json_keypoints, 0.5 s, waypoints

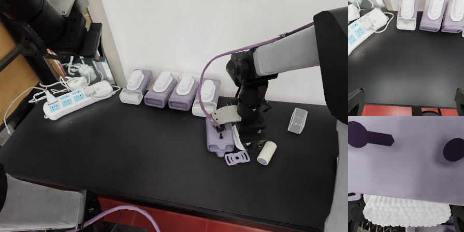R 329 -92 25, 0 0 -100, 97 26 0, 90. L 273 276 312, 45 1 -89, 0 -100 -1, 90. Camera -81 0 562, 64 17 -75, 16 -98 -8
{"right": {"points": [328.9, -91.4, 144.9, 275.8, -105.8, 25.1, 381.6, -77.5, 24.8]}, "left": {"points": [219.0, 274.6, 418.9, 273.1, 220.8, 311.2, 273.5, 330.4, 312.5]}}

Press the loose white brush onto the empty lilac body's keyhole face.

{"right": {"points": [330.0, -90.3, 143.0, 296.4, -99.2, 22.9, 364.3, -81.9, 23.1]}}
